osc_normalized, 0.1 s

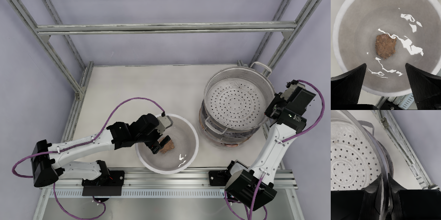R 240 -449 270, 72 -29 -63, -46 -88 -12, 9. L 151 39 158, 37 -54 -76, -83 -56 0, 84. Camera -165 -16 953, 51 2 -86, 1 -100 -2

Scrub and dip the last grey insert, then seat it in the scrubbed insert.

[-0.005, -0.004, -0.013, 0.006, 0.009, -0.005, 1.00, 0.000, 0.000, 0.000, -0.005, -0.002, 0.000, -1.00]
